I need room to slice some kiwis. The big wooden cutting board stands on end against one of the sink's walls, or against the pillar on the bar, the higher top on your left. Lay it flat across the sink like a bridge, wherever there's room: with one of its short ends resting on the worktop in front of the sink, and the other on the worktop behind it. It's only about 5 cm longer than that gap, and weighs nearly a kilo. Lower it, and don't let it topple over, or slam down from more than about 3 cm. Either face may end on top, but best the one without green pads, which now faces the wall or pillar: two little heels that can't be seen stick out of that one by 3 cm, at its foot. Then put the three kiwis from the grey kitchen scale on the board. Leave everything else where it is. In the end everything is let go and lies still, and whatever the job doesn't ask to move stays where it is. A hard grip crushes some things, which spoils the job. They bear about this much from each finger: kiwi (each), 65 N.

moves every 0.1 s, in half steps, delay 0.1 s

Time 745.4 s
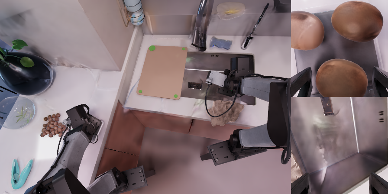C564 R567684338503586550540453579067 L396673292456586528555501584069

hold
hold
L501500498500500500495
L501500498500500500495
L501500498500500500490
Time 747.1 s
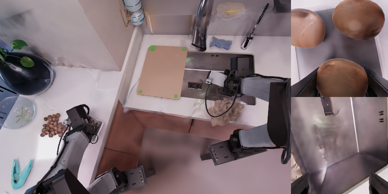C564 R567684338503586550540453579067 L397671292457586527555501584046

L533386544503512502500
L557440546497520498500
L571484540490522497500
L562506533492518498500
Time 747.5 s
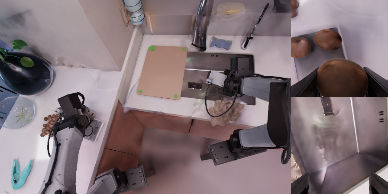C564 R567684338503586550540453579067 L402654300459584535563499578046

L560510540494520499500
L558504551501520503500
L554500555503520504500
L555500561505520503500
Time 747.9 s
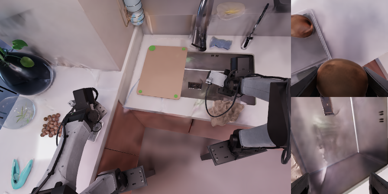C564 R567684338503586550540453579067 L413658304466587535573502568046

L554500567508520502500
L553498569510520503500
L558500572510522503500
L562500574510524503500
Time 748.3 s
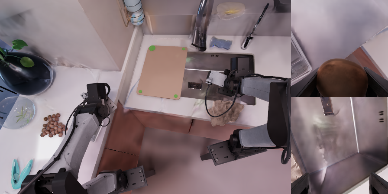C564 R567684338503586550540453579067 L424661312471588538582502557046

L558500572511524501500
L561502571511526501500
L566504571511528501500
L566502571509526500500
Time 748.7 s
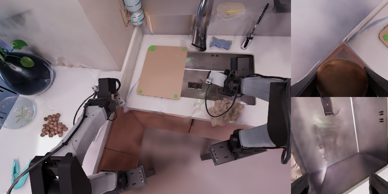C564 R567684338503586550540453579066 L433664319476588542589503546046

L569504573510528499500
L572504575510528499500
L569506569510528499500
L574508569507530499500
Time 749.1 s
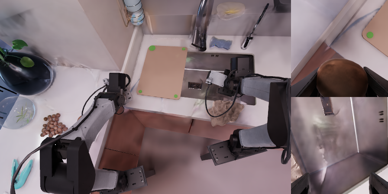C564 R567684338503586550540453579066 L442666326481587545594502534046

L575508570507530499500
L572508568508528498500
L576510568508528498500
L577512566508530498500
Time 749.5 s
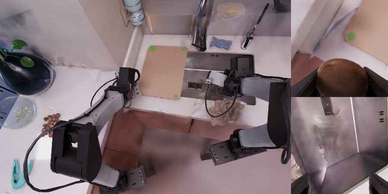C564 R567684338503586550540453579066 L452670334488587547598502521046

L576510565508528498500
L577512566508530498500
L579512567508530498500
L577512564508528498500
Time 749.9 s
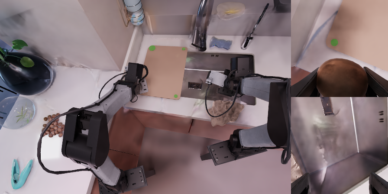C564 R567684338503586550540453579066 L462673341495587548600502507046

L579514563506530497500
L582516562505530498500
L577516559505528498500
L579524556505528498500
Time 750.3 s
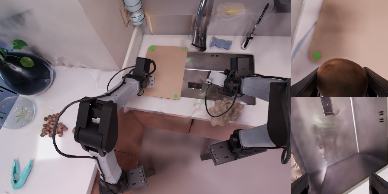C564 R567684338503586550540453579066 L472676350502587550600502494046

L580530554504530497500
L575530551504528497500
L576534552504528497500
L577538550504526497500
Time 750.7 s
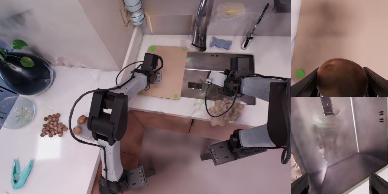C564 R567684338503586550540453579066 L481681357508587549598502481046

L573538546504524497500
L571548540503524499500
L571556537501524498500
L565554536501522498500
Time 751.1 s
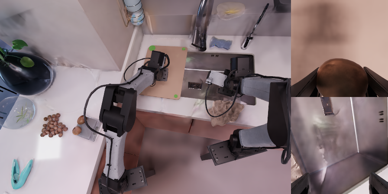C564 R567684338503586550540453579066 L490687364514586549595501470046

L562562533501518498500
L557566525500516500500
L555564524500514500500
L542548515500512500500
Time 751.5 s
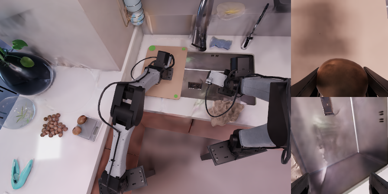C564 R567684338503586550540453579066 L497696370517586548593502463047

L535542508500508500500
L528536507501506498500
L528536511502506497500
L527538508502506497500
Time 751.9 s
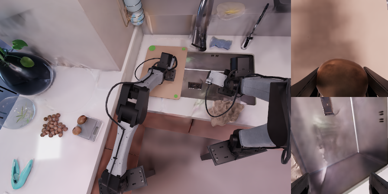C564 R567684338503586550540453579066 L500702371518586547592502461047

L527534508
L527528508
L528520511505504496500
L529520509505504496500
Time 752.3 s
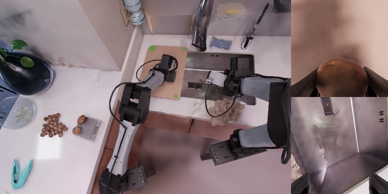C564 R567684338503586550540453579066 L500707371518587546592502460047

L529520509505504496500
L527520508504504497500
L526516508504504497500
L522510506
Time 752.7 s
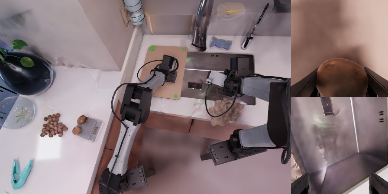C564 R567684338503586550540453579066 L502709372518587546591502459047

L519508504
L520508502
L520508502
L517508503
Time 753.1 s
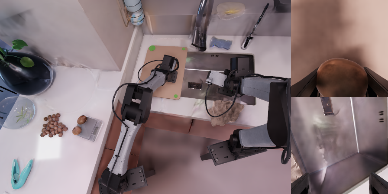C564 R567684338503586550540453579066 L502709373519587546591502459047

L512506502
L505500503
hold
hold
